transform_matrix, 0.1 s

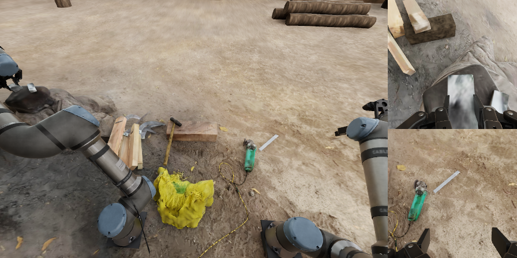R 368 -621 552, 45 0 -89, 0 -100 -1, 88. L 516 1022 621, 18 43 -88, 92 -39 0, 36. Camera -123 54 1096, 66 3 -75, 6 -100 2
right matrix: 0.891 -0.002 0.453 0.368 -0.005 -1.000 0.004 -0.621 0.453 -0.006 -0.891 0.552; gripper: 0.088
left matrix: 0.342 0.921 0.184 0.516 0.815 -0.389 0.429 1.022 0.467 0.003 -0.884 0.621; gripper: 0.036

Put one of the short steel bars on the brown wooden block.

left matrix: 0.341 0.921 0.187 0.524 0.808 -0.389 0.442 1.013 0.480 0.000 -0.877 0.640; gripper: 0.000
